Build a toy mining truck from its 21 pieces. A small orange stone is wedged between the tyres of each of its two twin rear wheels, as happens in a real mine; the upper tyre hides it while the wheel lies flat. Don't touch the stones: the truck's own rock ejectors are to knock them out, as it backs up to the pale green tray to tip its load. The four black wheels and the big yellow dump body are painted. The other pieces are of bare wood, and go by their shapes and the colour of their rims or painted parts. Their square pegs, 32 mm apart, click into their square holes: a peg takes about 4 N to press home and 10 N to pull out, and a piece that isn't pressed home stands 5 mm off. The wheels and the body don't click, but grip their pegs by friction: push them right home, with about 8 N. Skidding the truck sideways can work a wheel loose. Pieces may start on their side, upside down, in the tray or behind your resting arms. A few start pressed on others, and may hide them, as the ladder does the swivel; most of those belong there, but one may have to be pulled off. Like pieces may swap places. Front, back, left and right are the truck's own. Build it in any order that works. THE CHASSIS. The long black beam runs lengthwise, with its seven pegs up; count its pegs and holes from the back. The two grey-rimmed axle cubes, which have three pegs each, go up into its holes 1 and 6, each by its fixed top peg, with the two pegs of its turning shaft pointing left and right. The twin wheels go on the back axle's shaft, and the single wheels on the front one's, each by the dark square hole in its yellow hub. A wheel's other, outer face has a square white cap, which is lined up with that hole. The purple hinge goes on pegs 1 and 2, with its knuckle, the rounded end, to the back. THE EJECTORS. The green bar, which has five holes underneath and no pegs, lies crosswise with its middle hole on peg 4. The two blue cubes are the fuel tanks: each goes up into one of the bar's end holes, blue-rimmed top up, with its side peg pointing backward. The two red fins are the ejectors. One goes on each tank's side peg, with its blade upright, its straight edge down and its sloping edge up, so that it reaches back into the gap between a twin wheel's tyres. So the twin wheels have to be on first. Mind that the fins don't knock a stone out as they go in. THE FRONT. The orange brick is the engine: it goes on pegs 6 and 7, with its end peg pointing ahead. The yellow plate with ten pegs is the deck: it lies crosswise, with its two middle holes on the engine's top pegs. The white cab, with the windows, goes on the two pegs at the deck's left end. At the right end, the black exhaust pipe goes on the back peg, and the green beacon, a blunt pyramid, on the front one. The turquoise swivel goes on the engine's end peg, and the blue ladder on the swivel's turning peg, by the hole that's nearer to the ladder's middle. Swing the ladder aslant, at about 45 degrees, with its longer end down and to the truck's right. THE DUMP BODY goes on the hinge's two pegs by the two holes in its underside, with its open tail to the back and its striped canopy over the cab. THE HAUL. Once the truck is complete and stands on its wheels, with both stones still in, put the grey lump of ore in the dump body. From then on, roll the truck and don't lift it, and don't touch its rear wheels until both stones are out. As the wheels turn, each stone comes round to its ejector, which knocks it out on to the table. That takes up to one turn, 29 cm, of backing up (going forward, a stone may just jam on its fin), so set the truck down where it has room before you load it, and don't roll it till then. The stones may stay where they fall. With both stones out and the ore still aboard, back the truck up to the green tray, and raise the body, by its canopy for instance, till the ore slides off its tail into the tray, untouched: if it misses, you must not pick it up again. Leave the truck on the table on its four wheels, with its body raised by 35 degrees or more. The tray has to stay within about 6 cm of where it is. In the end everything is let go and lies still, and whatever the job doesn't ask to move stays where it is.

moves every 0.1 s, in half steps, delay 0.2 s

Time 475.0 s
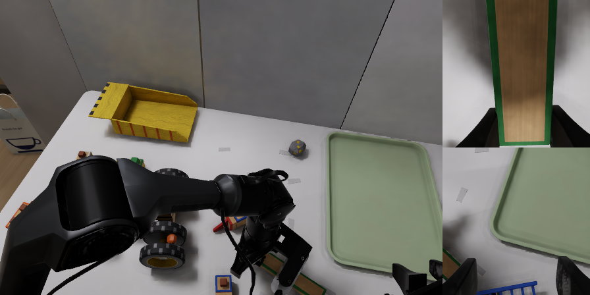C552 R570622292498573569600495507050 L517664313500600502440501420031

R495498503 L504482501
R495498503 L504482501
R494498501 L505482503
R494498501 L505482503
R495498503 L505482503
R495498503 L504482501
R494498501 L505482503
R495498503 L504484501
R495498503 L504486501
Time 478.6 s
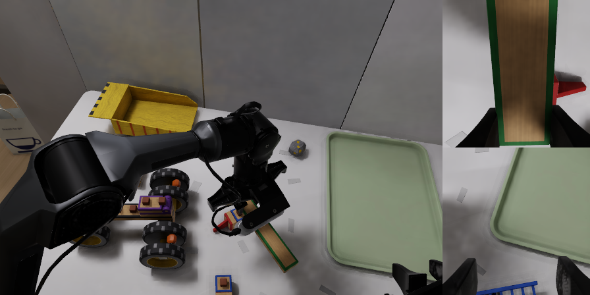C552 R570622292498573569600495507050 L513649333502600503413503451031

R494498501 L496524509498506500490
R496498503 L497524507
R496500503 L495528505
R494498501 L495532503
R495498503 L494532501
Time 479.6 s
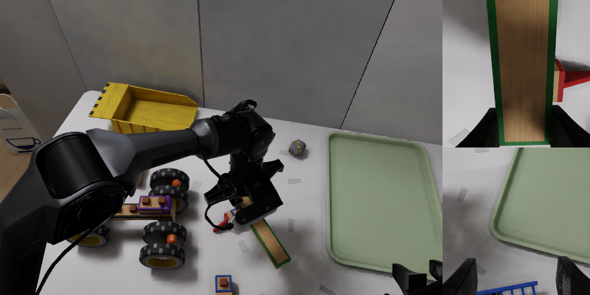C552 R570622292498573569600495507050 L512651336503600504411504455031

R496498503 L496520499
R494498501 L496520499
R495498503 L496516499
R495498503 L500508498
R494498501 L500502498
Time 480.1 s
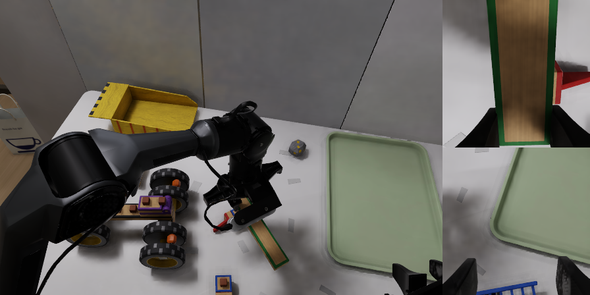C552 R570622292498573569600495507050 L511653336502600502411502455031

R494498501
R495498503
R495498503
R494498501 L498506502
R494498501 L497512505
R494498501 L495516507
R494498501 L497520505
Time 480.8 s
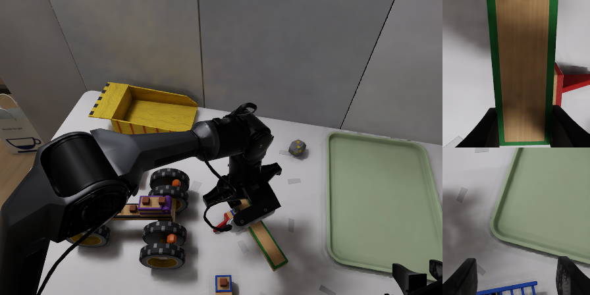C552 R570622292498573569600495507050 L511654336502600502410502455031

R495498503 L496520503
R495498503 L498514502
R494498501 L500512502
R494498501 L500512500
R494500501 L500510500
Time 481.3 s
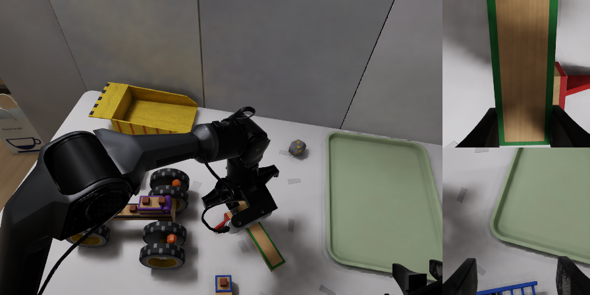C552 R570622292498573569600495507050 L510658337502600502410503455031

R495498503 L500506500
R494498501
R494498501
R495498503
R495498503
R494498501
R494498501
R495498503
R494500501
R494498501
R495498503
R494498501
R494498501 L500502498
R495498503 L500506498
R494498501 L500508498
R494498501 L500508500
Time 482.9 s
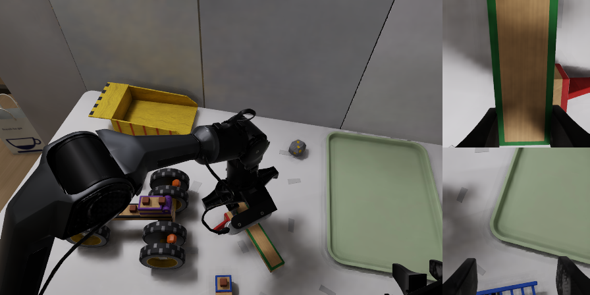C552 R570622292498573569600495507050 L510659337502600502410503455031

R495498503 L500508500
R495498503 L500510498
R494498501 L500506498
R495498503 L500504498
R495498503
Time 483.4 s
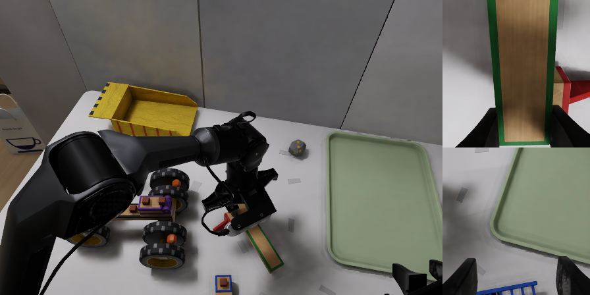C552 R570622292498573569600495507051 L510660337502600502410503455031

R494498501
R494498501
R495498503
R494500501
R494498501
R495498503
R495498503
R494498501
R495498503
R495498503
R494498501 L500504500
R494498501 L498506500
R495498503 L498508498498500502490
R495498503 L497512496
R494498501 L497514496
R494498501 L495516497
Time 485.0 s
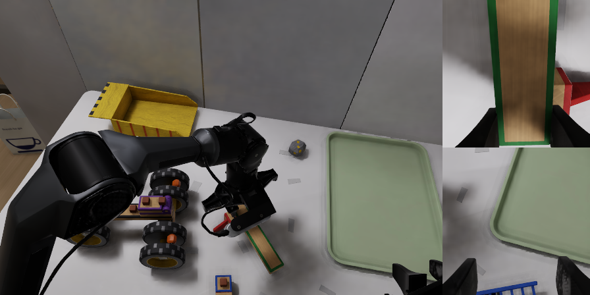C552 R570622292498573569600495507051 L510661336502600502411503455031

R495498503 L495518497
R495498503 L493520497497500505490
R494498501 L493520495497500505490
R494498501 L493522495497500505490
R495498503 L493522495497500505490
R494500501 L492526493495500505490
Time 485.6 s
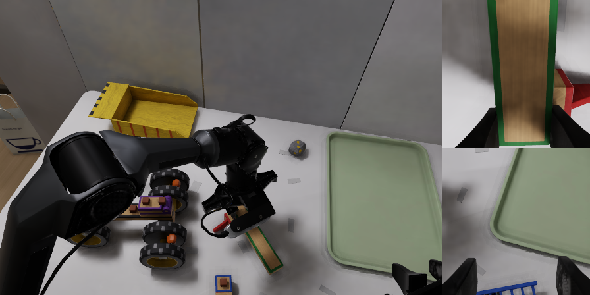C552 R570622292498573569600495507051 L510662336502600502411503455031

R494498501 L491524494495500505490
R494498501 L491524494495502507490
R495498503 L492524493495500507490
R495498503 L492524493495500505490
R494498501 L492524493495500505490
R495498503 L492524493497500505490
R495498503 L492524493497500505490
R494498501 L492524493495500505490
R494498501 L491524494495500507490
R495498503 L490524492495500507490
R495498503 L492524493495500505490
R494498501 L493524495495500505490
R495498503 L493524495497500505490
R495498503 L492524493497500505490
R494498501 L492524493495500505490
R494498501 L491524494495500507490
R492498502 L490524492495500507490
R492498502 L492524493495500505490
R495498503 L492524493495500505490
R496498503 L492524493497500505490
R496498503 L492524493497500505490
R496498503 L492524493495500505490
R495498503 L495512497497500505490
R495498503 L498498500500500500490
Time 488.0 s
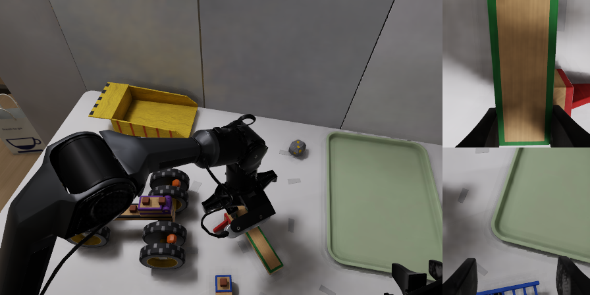C552 R570622292498573569600496507051 L510662336502600502411503455031

R495500503 L500500500500500500521
R496498503 L500502500500500500521
R496498503 L498502500498500500517
R495498503
R496498503
